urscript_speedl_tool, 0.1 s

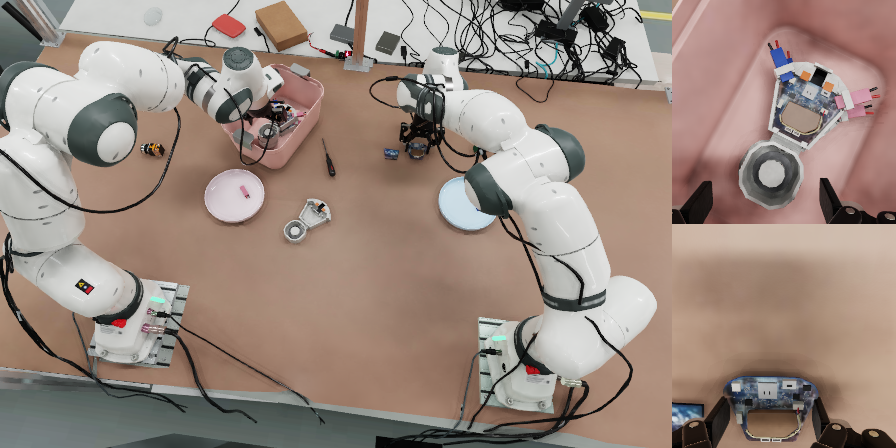R 290 1111 770, -3 97 -24, 99 0 -12, 69. L -209 1020 805, 1 97 24, 100 0 -6, 86. Camera 1122, 1 91 41, 100 -2 0

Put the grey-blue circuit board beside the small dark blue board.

speedl(in_tool([0.003, 0.001, -0.002, 0.00, 0.00, 0.00]), a=5) # right
rq_move(171) # right
speedl(in_tool([0.000, 0.000, 0.000, 0.00, 0.00, 0.00]), a=5) # left
rq_move(8) # left
